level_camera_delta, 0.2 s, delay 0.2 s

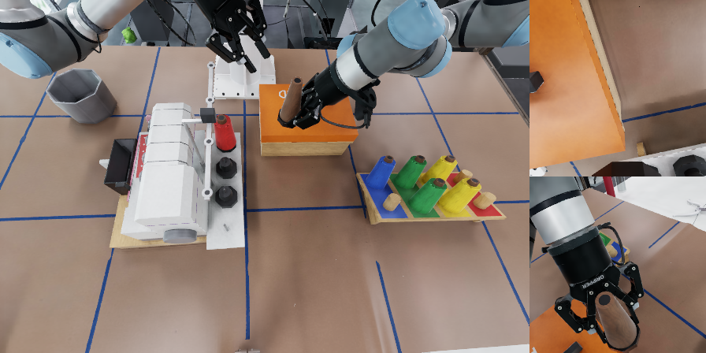R 2 322 420, 61 73 -31, -62 18 -77, 45. L 97 457 390, -49 87 11, -22 0 -98, 60. Camera 705, 4 91 42, 100 -5 0

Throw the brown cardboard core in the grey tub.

R535479495481457511499 L503501504500500500460
